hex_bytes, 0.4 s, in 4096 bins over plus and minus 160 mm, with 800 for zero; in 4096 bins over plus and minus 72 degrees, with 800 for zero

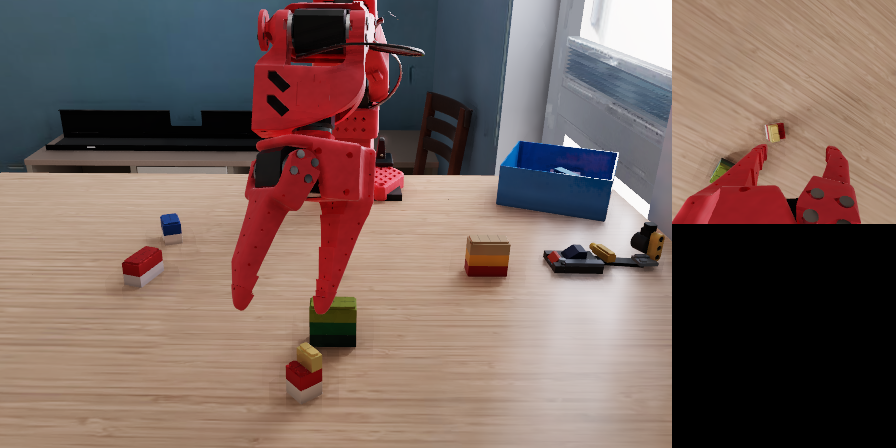R -21 184 326, -4 91 -42, -84 -26 -47, 44. Camera 245, 0 40 92, 100 0 0

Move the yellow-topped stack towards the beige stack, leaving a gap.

80F7FE80E7FF7FB8089CC
